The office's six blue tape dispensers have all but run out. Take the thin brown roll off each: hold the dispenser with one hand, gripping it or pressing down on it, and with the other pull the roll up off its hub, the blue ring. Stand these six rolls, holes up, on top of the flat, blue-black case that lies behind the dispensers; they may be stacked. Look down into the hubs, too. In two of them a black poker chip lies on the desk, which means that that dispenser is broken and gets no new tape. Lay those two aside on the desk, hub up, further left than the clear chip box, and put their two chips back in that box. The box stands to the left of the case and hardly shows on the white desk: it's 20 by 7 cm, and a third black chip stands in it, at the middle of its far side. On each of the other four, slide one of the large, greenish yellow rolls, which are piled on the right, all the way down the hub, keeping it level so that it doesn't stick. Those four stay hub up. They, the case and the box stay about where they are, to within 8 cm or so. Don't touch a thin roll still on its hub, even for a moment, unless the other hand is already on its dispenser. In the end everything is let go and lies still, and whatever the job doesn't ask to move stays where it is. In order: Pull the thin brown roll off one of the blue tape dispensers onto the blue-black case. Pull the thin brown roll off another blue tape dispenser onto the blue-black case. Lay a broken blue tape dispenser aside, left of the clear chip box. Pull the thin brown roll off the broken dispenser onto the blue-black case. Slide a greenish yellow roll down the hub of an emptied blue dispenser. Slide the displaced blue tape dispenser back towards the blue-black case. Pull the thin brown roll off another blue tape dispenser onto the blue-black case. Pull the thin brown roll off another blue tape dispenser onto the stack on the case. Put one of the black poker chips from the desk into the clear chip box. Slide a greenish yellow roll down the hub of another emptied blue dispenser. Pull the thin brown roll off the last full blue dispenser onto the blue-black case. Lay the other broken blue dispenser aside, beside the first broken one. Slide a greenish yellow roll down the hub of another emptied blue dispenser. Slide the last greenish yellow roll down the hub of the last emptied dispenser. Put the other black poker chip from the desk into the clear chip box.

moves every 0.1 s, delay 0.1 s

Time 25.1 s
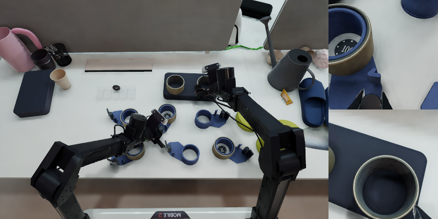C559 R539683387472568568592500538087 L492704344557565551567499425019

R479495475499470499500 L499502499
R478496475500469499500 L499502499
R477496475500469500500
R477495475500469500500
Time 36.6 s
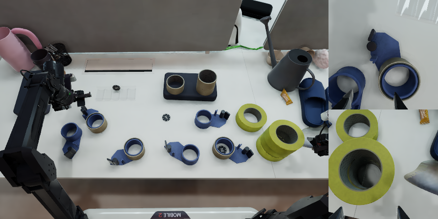C559 R618656313488582556597498522053 L405675357494595529598500521043

R494498500501497503500
R495499501501498503500
R495499501501499503500
R495498501
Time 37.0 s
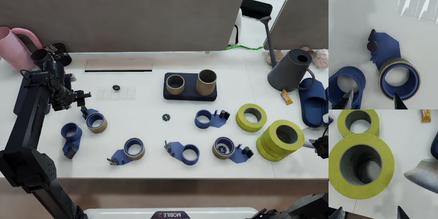C559 R617656313487582556597499524053 L405675357494595529598500521043

R496498500
R497499500
hold
hold
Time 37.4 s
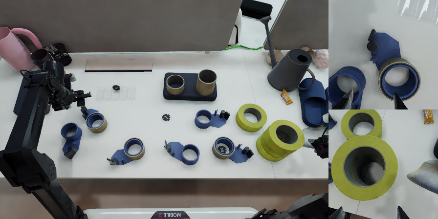C559 R616656313485581556597501525053 L405675357494595529598500521043

hold
R501507508 L497510504
R502514516 L494519509
R505523528 L491534516
R508530534 L488542520500501500500
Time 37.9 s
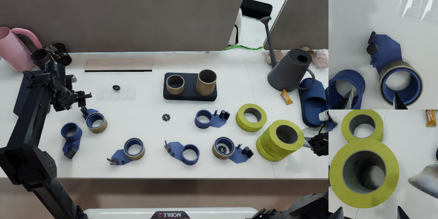C559 R616660318483581557596501526053 L403682360494596528598500522043

R509533536 L489542519
R509533535500502498500 L491538517
R507530525500502498500 L496531513
R506527515500502498500 L498528510
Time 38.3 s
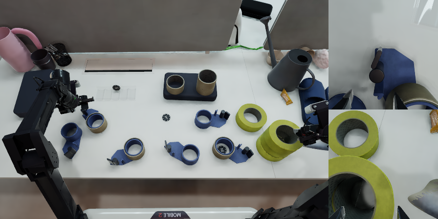C559 R616673330483581556596502527053 L400697365493596528598501522043

R505522508500502498500 L499523507
R504520506 L500521507
R503512504500502498460 L500512504501502499465
R503505502499501498460 L500505502501502499465
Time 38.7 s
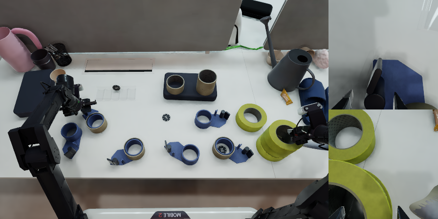C559 R616680332484581557597501526039 L399705367493596528598501521030

R503501501500501498472 L500500501501501500478
R501501501499501500485 L500500501501501500490
R501501501500501500485 L500500501501501500490
R501501500500501500485 L500500501501501500490
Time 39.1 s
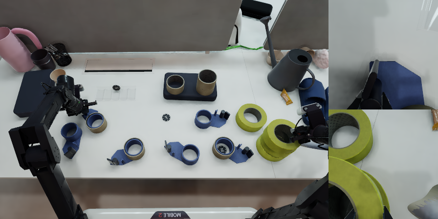C559 R617680332485581557597500526026 L400705367494596528598500521019

L507498499501496500490
L515496497501492500490
R501492500 L526496494500487500490
R500483500 L534496494500484500490
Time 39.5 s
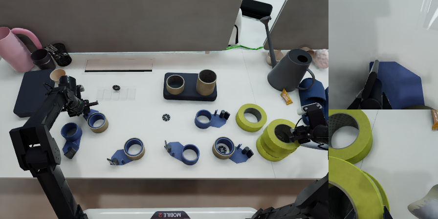C559 R617680332485581556597500525026 L404705366491596528596501528019

R490478502500501500490 L535496493501481499490
R479476505502502501490 L533496491501479499490
R462483506502504501490 L533496491500479500490
R452491507503507501490 L532497491500479500490
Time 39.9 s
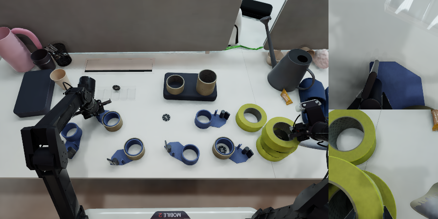C559 R611674333488583555598499522026 L418705364485596525588501547019

R448498508502508501490 L531497492500479500490
R451496511503509501490 L530499492500480500490
R453495512504510500490 L523501493500484500490
R453495511504511500490 L516502494500487500490
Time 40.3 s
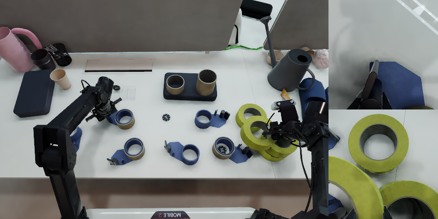C559 R590676334493584554599500514026 L430705361480596522576501565019

R453496511504511500490 L506501497500492501490
R453496512505511500490 L500500498500496501490
R454497513505511500490
R454498513505511501490
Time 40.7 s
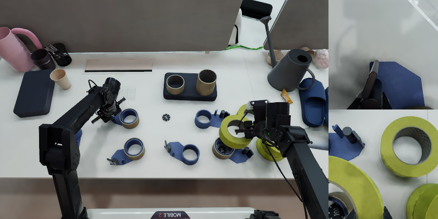C559 R570679335499584554600498505026 L432705361479595521572501569019

R455501514505511501490
R455504513505512501490
R460503513505511500490
R464500514506510501490
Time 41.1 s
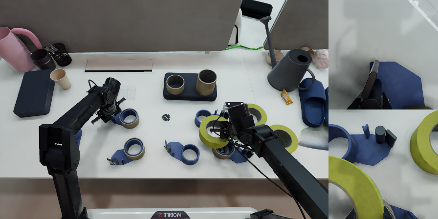C559 R552684336505585552600497496026 L432705361479595521572500569019

R474496515507509501490
R481494514507507501490
R492491512507505500490
R499489511506504500490
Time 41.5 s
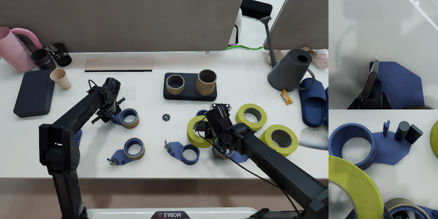C559 R544687337508585553599497490026 L432705361479595521572501570019

R501488510506503500490
R501489510506502500490
R501489509505502500490
R501489509505502500490
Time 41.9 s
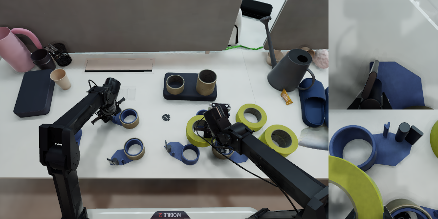C559 R544686338509584554599497488026 L432705361479595521571501570019

R501491507504501500490
R501495504
R500497502
R500497502
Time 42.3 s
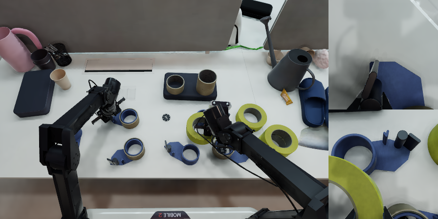C559 R544685340510582556599497487026 L432705361479595521571501570019

R500498502
hold
hold
hold
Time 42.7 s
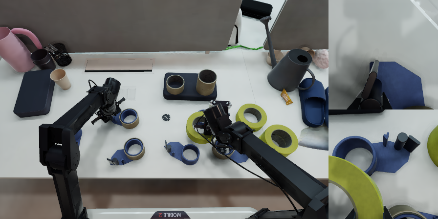C559 R544684340509582556599497487026 L432705361478595521571501570019

L500500500500500500522
L500500500500500500522
L502500502500500499516
L505501503
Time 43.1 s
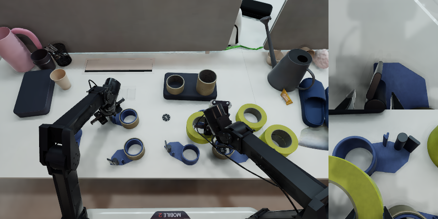C559 R544684340509582556599497487026 L431705360476595520571503570039

L504501502
L504501502
L503500502
R502501508503500499490 L503488500
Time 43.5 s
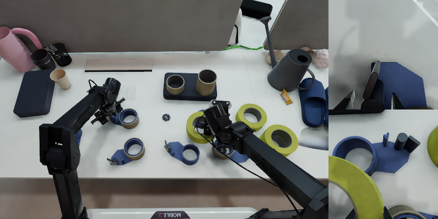C559 R544684340509582556599497487026 L432705361477595520571502570039

R505501516505500498490 L503476498
R508503530508500496490 L502464496501503500500
R511506537509500494490 L501458496502507501500
R509511533508500494490 L498467497503516502500
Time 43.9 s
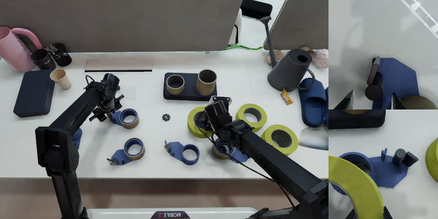C559 R546685349513577563599494487026 L432694361478595522573501568039

R506513526507500496490 L495480498503524503500
R502515513504499498490 L494489500504530503505
R500517504 L492491503506532503505
R502512503 L492491505508533502505
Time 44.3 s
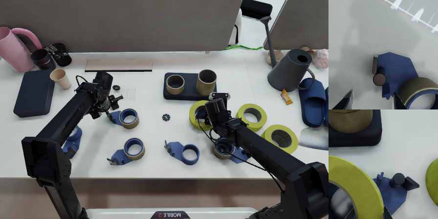C559 R548690356515572568599492487026 L430689359485593532591501541044

R504507506 L493491506508534502500
R505506507498500501490 L494490506509534501500
R505507507496500503490 L495490505509535501500
R502509505493499506490 L495490504509535500500
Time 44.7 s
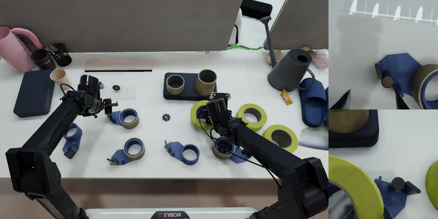C559 R550691359515573567599492486026 L426687360500590543600500501046

R502512503490499507490 L495491504509535499500
R500515501490499507490 L496491504508535498506
R499517499491500507490 L496490503508535497506
R498514498494500505490 L497490502508535496506
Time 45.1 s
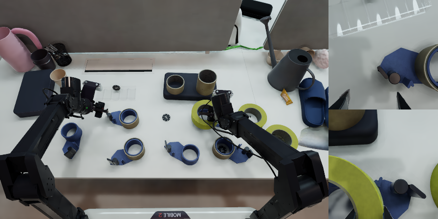C559 R552695360510580559599498487026 L423685361521586547592499461051

R497511497496499503490 L497493500507535496500
R496506498498499502490 L498494500506535495500
R497505498 L498493499506535494500
R497504498 L498493497505535493500
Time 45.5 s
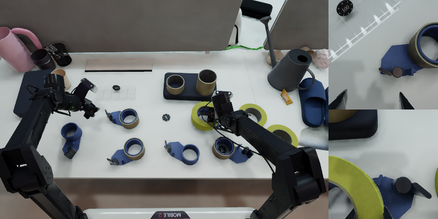C559 R551697360509581557599499487026 L420682363543581540569499428053

R497503498 L499493496504534493500
R497503498 L501494495503529493506
R497504498 L502494494502525493506
R498503498 L504494494502515494500
